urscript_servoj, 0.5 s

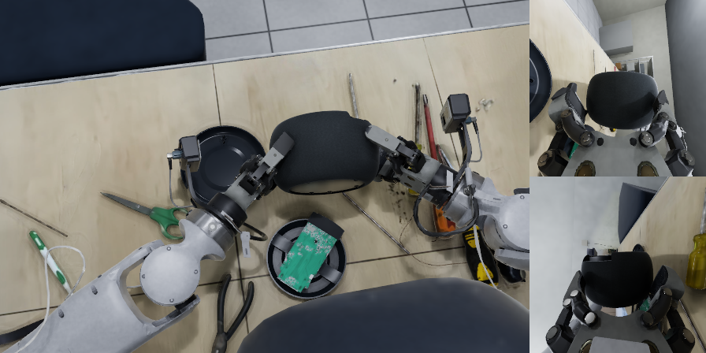R joints 41 -32 -73 -118 72 -40 -12, 448 -143 132, 68 73 -9, 5 -17 -98, 117. L joints 47 -47 -25 -115 -40 6 15, 452 -15 131, 69 -72 -9, -6 -18 98, 117. Camera 176 47 856, 31 -4 -95, -14 -99 0
servoj([0.7135, -0.5608, -1.2824, -2.0628, 1.2589, -0.6983, -0.2134]) # right
rq_move(7) # right
servoj([0.8142, -0.8136, -0.4394, -2.0156, -0.6984, 0.1102, 0.2688]) # left
rq_move(7) # left

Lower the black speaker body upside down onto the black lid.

servoj([0.9428, -0.4719, -1.2927, -2.2169, 1.6321, -0.3255, -0.0117]) # right
rq_move(15) # right
servoj([0.8942, -0.8770, -0.5925, -2.2252, -1.0793, 0.4543, 0.5058]) # left
rq_move(15) # left
